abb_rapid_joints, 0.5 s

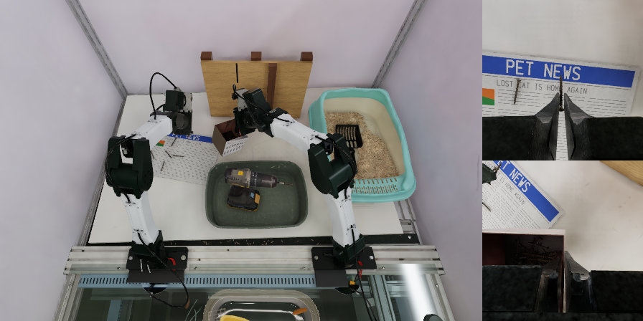R joints 33 124 100 -18 -11 11, 457 42 121, 52 56 -65, 55 -80 -25, 3. L joints -8 115 83 -21 -1 -2, 486 244 76, 61 -6 -79, -9 -100 1, 5. Camera -177 -3 949, 51 3 -86, 0 -100 -3
T_ROB_R: MoveAbsJ [33.5,123.8,100.5,-17.8,-10.6,10.6], vmax, fine, tool0;
T_ROB_R: g_MoveTo 2.9;
T_ROB_L: MoveAbsJ [-7.9,115.3,83.4,-21.1,-1.4,-2.1], vmax, fine, tool0;
T_ROB_L: g_MoveTo 4.9;

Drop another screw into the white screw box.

T_ROB_R: g_MoveTo 0.0;
T_ROB_L: MoveAbsJ [-7.4,110.0,92.8,-35.0,12.6,13.6], vmax, fine, tool0;
T_ROB_L: g_MoveTo 0.0;
